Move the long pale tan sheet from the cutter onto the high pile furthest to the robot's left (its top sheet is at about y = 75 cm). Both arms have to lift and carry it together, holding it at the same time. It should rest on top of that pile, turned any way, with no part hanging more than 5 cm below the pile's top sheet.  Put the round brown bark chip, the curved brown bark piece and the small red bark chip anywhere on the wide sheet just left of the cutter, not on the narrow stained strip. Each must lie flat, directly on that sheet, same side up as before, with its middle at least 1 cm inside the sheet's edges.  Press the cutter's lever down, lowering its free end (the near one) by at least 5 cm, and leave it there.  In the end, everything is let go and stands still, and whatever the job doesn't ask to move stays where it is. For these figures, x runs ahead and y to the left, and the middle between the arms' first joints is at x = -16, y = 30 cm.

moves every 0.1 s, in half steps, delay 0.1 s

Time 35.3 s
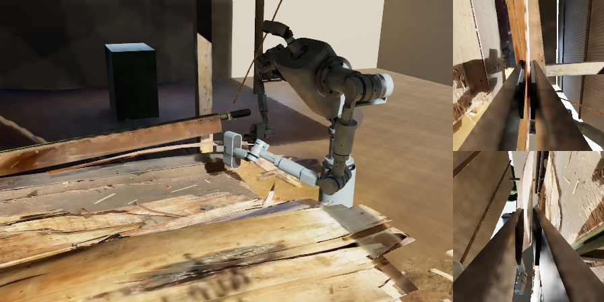C521 R520695800444491418491599496009e551626906 L486681758451508587504401512004e598685642

R506488477 L508490477
R506488477 L509490476
R506488477 L509490476
R508488477500498500493 L509488476e520504497
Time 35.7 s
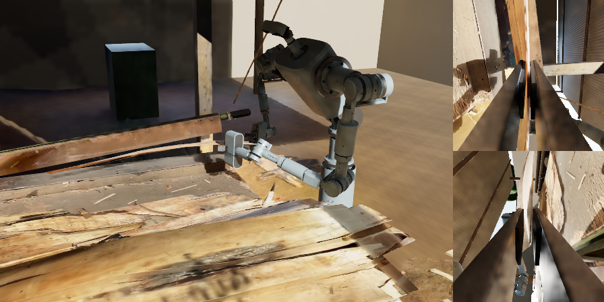C521 R521692796444491418491599496009e551627906 L488679754451508587504401512004e600686640

R505492487 L505492485e516504503
R503494486 L505494485
R506492477 L506492477500498500497
R507490475 L507492475
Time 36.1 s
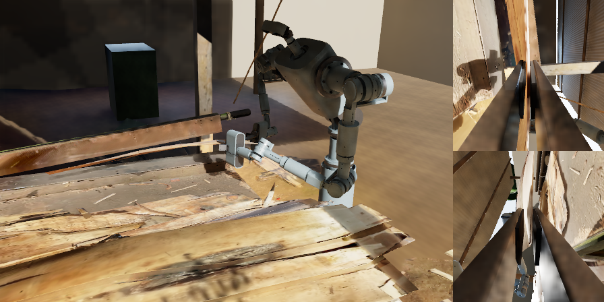C521 R522690791444492417490599496009e552627906 L489677749450508586505401512004e604686638

R506490477 L509492476
R506490477 L509490476
R506490477498498499493 L509492476
R506490477 L507492475
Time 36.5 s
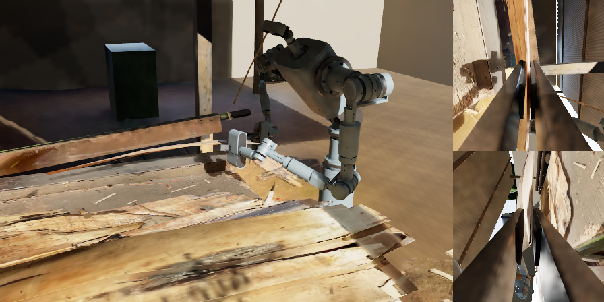C521 R524689787445491417491599496009e553629905 L491675744450508586505401512004e606687636

R506492477 L509492476
R506494483 L506494483500498500497e515502499
R504494482 L506496483e517502500
R505494479 L508494477
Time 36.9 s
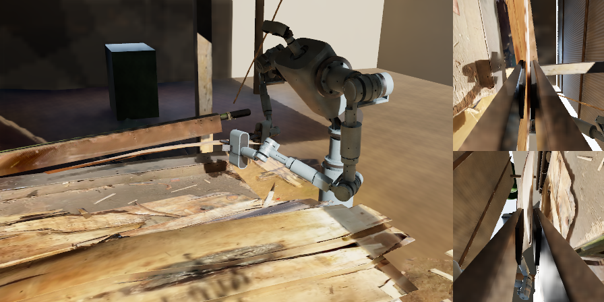C521 R525687782445491417491599496009e554630905 L492674740450509586504401513004e608687633

R506492477499498502493 L508494473
R507494475 L508494473
R505494474 L508494473
R505492474 L507494475
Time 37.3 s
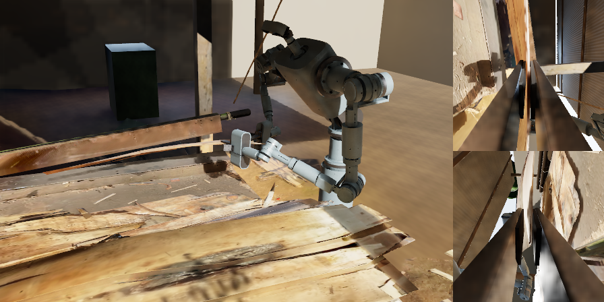C521 R526686776446491417490599495009e555633903 L494672733449508586505401513004e611687629

R507492475 L507494475501498498497
R507492475 L509494476
R503494484 L506496483
R503496484 L504498482
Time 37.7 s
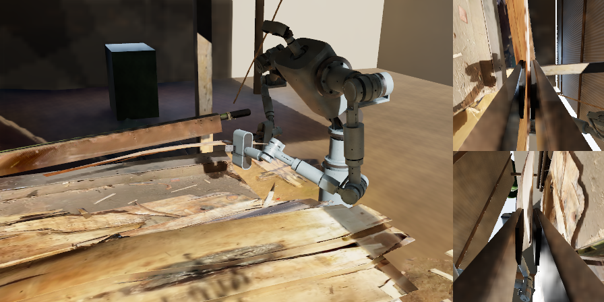C521 R527685772446491417490599495009e557635902 L495671729449509585505401513004e613687626

R504496476 L506496477
R505496474 L508496473
R505496474 L508496473500498500497
R507496475500498500493 L508496473
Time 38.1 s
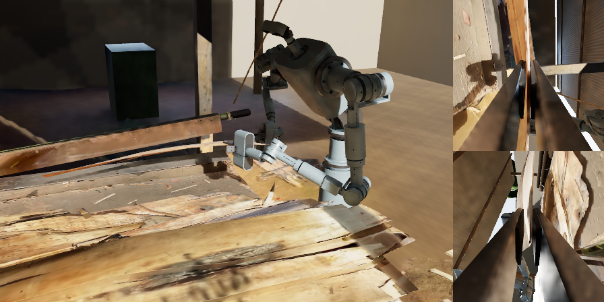C521 R529684767446491416490599496009e558638901 L497670724448508585505401513004e614686622

R507496475 L508498473e508494465
R505496474 L508498473e506492464
R505494474 L508498473
R503496484 L504498482
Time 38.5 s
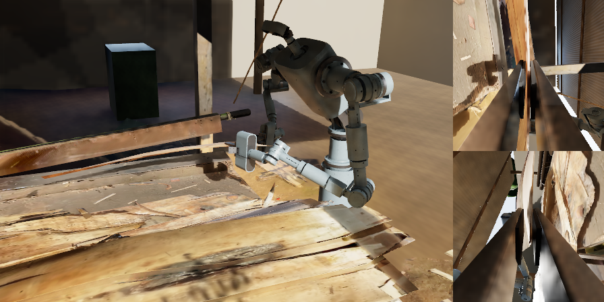C521 R530683761447491416490599496009e560641899 L498669718448508585505401513004e616685616

R503498484 L504498482
R504498476 L507498475500498500497
R506496472498498499493 L506498472
R505498474 L506498472e507488462
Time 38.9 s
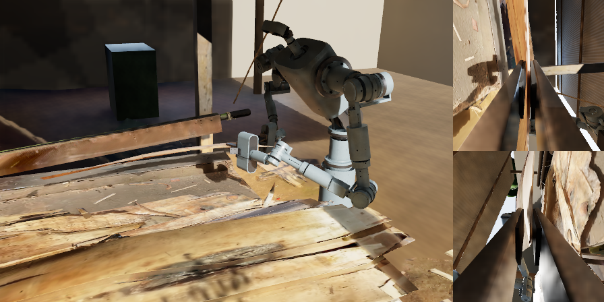C521 R531683756447490416490599495009e562645896 L499669713447508585505401513004e618684610

R505498474 L508500473e507488458
R505498474 L508500473
R505498474 L508500473
R505496474 L508500473500498500497
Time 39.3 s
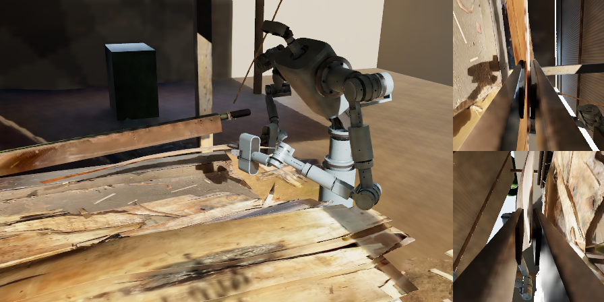C521 R532682751447490415490599495009e563648893 L501669707447508584505401513004e620682605

R504498482 L504500482
R504498482500498500493 L504500482
R504498476 L505498474e505484463
R505498474 L506500472e506482460
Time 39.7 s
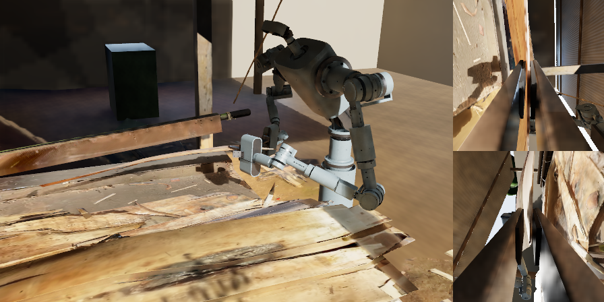C521 R533682747448491415490599495009e564651891 L502668703447508584505401513004e622680601

R505498474 L508500473
R505498474 L508500473501498498497
R505498474 L508500473
R505498474500498500493 L508500473
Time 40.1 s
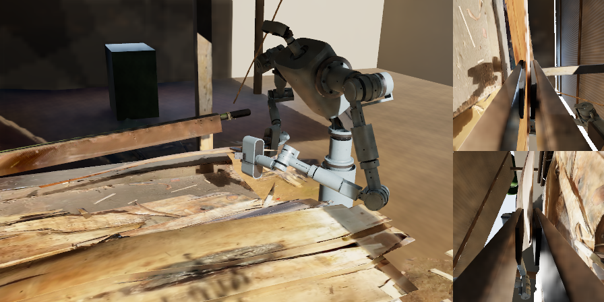C521 R535682741448491415490599495009e566654888 L504668698446508584504401512004e624677594

R505498474 L506500472e508480465
R504498482 L504498482e504484472
R504498482 L507500481
R504500476 L507500475
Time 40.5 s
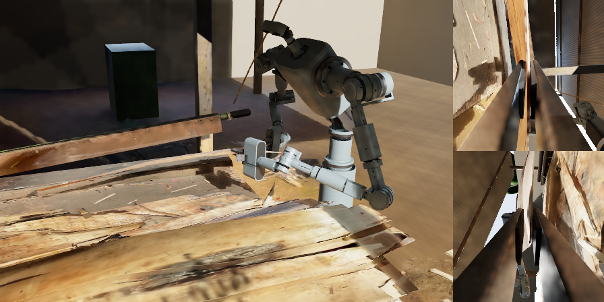C521 R536682737449491414490599495009e568657884 L505668693446508584504401512004e626674588

R505500474 L506500472500498500497
R505498474 L506500472
R505498474498498499493 L508500473
R505498474 L506500472
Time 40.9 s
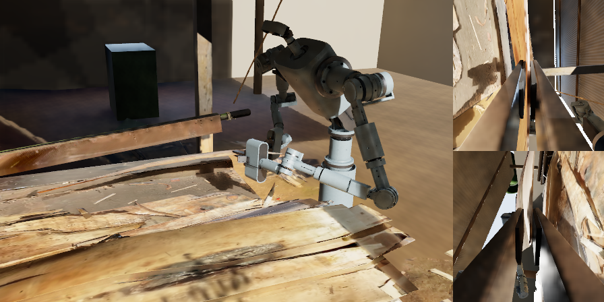C521 R537681731449490414490599495009e570661881 L506668687445508583505401512004e627670582

R505498474 L506502472e497456444
R505498474 L508500473e497454444
R502498482 L507502481498498499497
R502498482 L505502480
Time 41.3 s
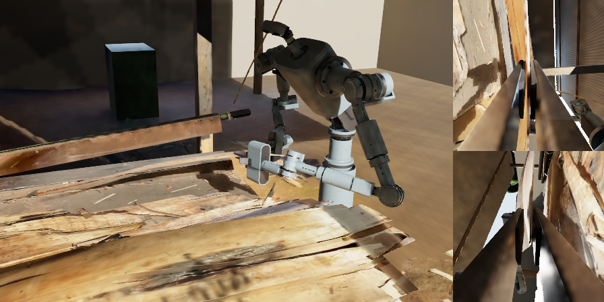C521 R538681726450490414490599494009e572664877 L507667682444507583504401512004e628663574

R504500476 L509502476e522500504
R505500474500498500493 L506500472e526506509
R505498474 L506498472e524500504
R503498473 L506500472
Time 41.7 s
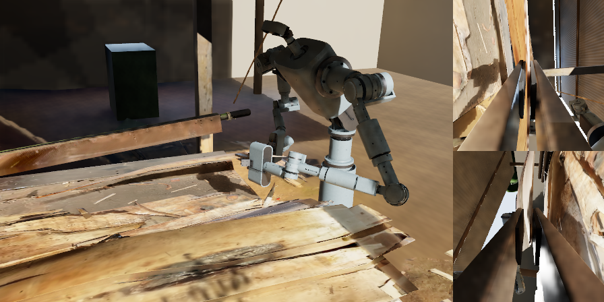C521 R539681721451490414490599495009e573666873 L509667676444508583505401513004e630660571

R505498474 L506500472
R505498474 L506500472
R505500474 L506500472501498498497
R504498482 L502500482
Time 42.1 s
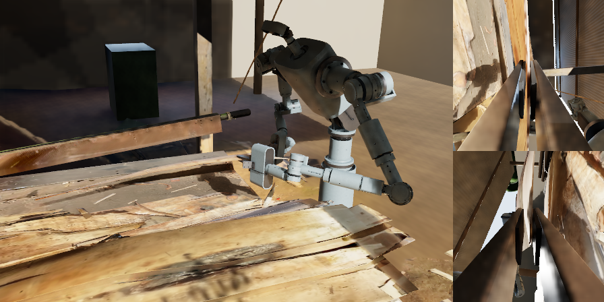C521 R540681715451490414490599494009e575669868 L510667671444508582505401513004e634660571

R504498482 L504500482
R504500476500498500493 L507500475
R503500473 L506502472
R503498473 L506502472
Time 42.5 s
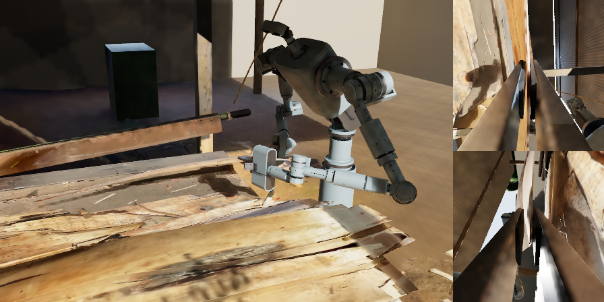C521 R541681710451490413490599494009e576671864 L511667665443508582505401512004e638658571

R505498474 L506500472
R505498474 L506500472500498500497e514486490
R505498474 L504500472e515484488
R505500474 L506502472
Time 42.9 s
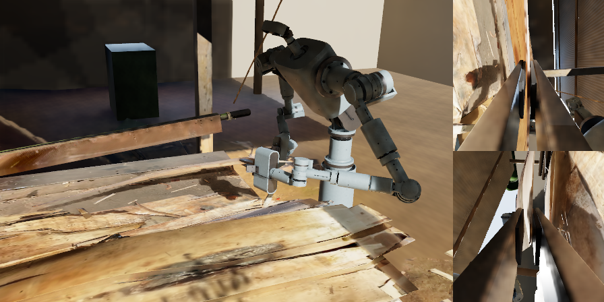C521 R542681705451490413490599494009e578673860 L512667660443508582505401512004e640657570

R502500482501498498493 L504500482
R502498482 L504500482
R504498478 L505500474501498498497
R505500474 L506500472
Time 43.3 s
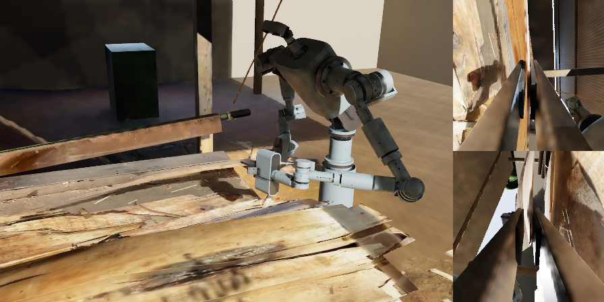C521 R543681699452491413491599495009e579675855 L513667655443508581504401512004e643655570

R504500472 L508502473
R503498473 L506502472
R505498474 L504500472
R505500474 L504500472
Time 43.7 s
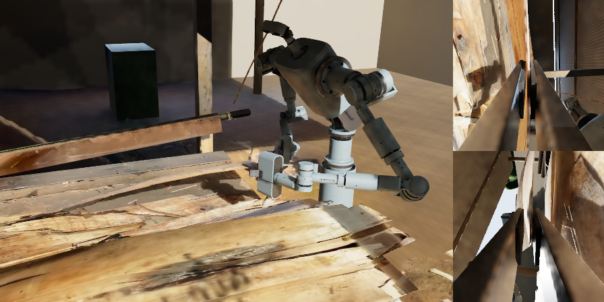C521 R544681694452491413491599495009e581676849 L515668649442508581504401512004e645654569

R503500473498498499493 L506500472e510486491
R502498482 L504500482e506486489
R502498484 L504500482500498500497
R504500476 L504500476
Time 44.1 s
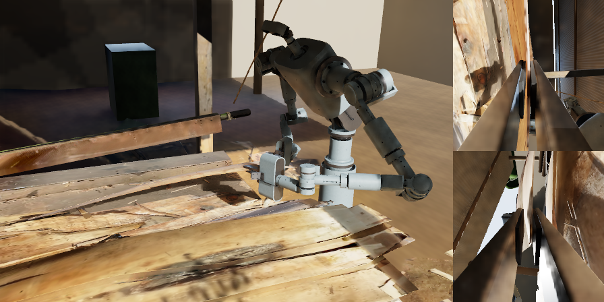C521 R545681689453491412491599494009e581678845 L516668644442508581504401512004e647652569

R505500474 L506500472
R505500474 L506500472
R506500472 L504500472
R503500473 L504500472
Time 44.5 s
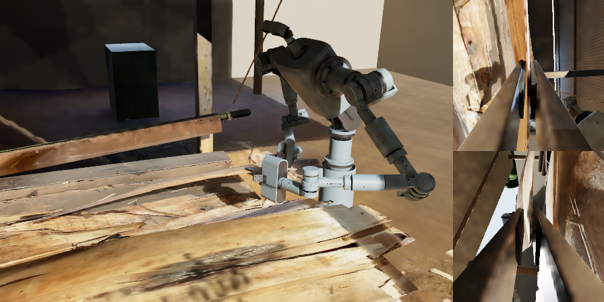C521 R546681684453491412491599494009e582679840 L517668639442508581504401512004e649651569

R503498473500498500493 L506500472
R505498474 L506500472501498498497
R502500484 L502500482
R502500484 L502500482
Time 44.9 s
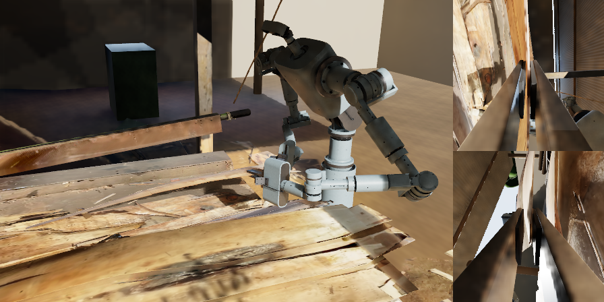C521 R546681679454491412491599494009e583680835 L518668634441508580503401512004e650650568

R504500476 L505500474
R506498472 L506500472e505486491
R505498474 L506500472e505486491
R503498473 L506500472
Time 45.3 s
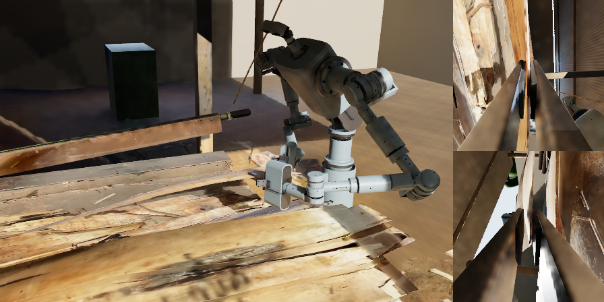C521 R548681674454491412491599494009e584680830 L519668628441508580503401512004e651648568

R503500473500498500493 L504500472502498501497
R505500474 L504500472
R505500474 L506500472
R502498484 L502500482
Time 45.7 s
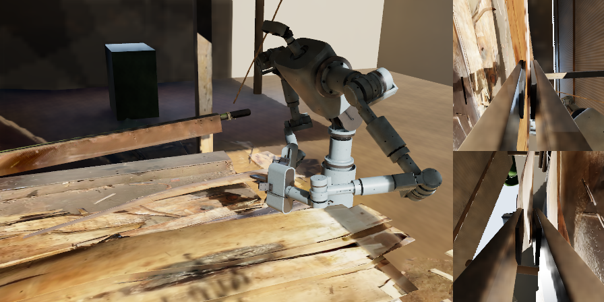C521 R549681668455491411491599494009e584681825 L520668622440508580503401512004e652648567

R502498484 L502498482
R504500476 L504498476
R506500472 L506500472
R503500473 L506500472501498498497
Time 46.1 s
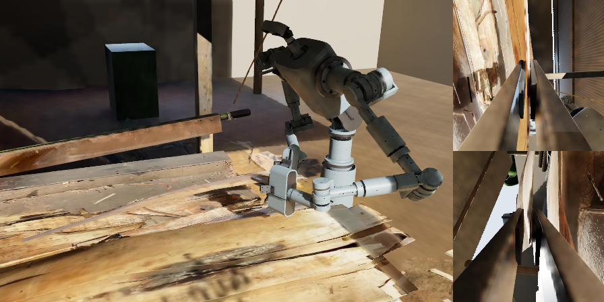C521 R549681663455491411491599494009e584681820 L521668617440508580503401512004e653647567

R503498473500498500493 L504498472
R505498474 L506498472
R505498474 L506500472
R504498472 L504500472
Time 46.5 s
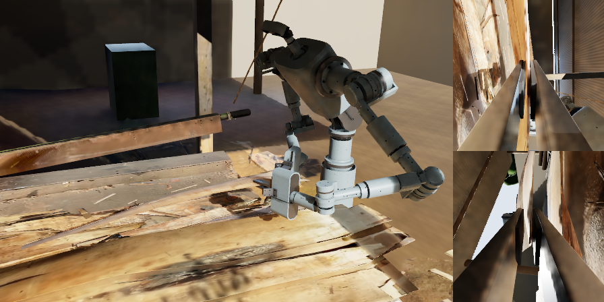C521 R550681658455491411491599494009e584681816 L522669612440508579503401512004e653646567

R502500482 L502498482
R502498484 L502498482
R504500478 L504498476500498500497
R505500474501498498493e485502476 L506498472
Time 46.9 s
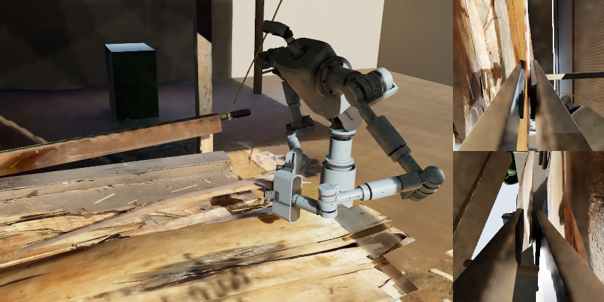C521 R551681653455491411491599494009e584681811 L523668607439508579503401512004e653645566

R506498472e482502474 L506500472
R504498472 L504500472
R503498473 L506498472
R505498474 L506498472
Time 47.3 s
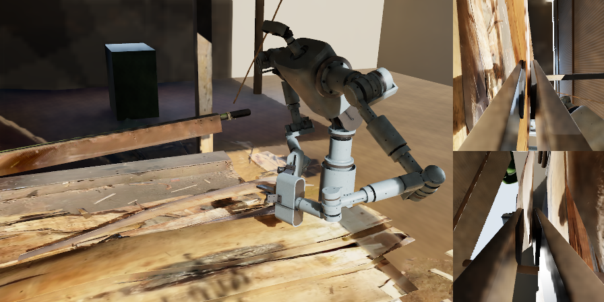C521 R552681647456492410492600495009e582681805 L525669601439508579502401512004e653645566

R505498474 L506498472
R502498484 L502498482
R502500482e483502483 L502500484500498500497
R504502476e481500476 L504500476
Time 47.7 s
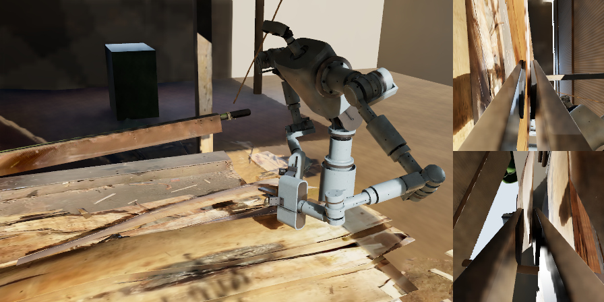C521 R553682643456492410492600495009e581680800 L526669596438508578502401512004e653644565

R503500473 L506500472
R503498473500498500493 L504500472501498498497
R506500472 L504500472
R503500473 L504500472
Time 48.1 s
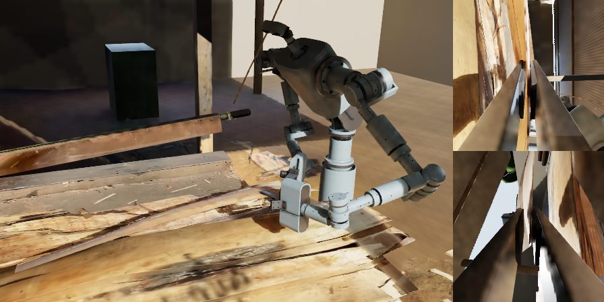C521 R554682637457492410492600495009e579679794 L527670590438509578501401512004e652643564

R503498473501498498493 L504500472e491506501
R505498474 L503500473e493506502
R502502477501500498493e482496474 L501506475503498497497
R501506479501500496493e481498476 L500512477504498495497
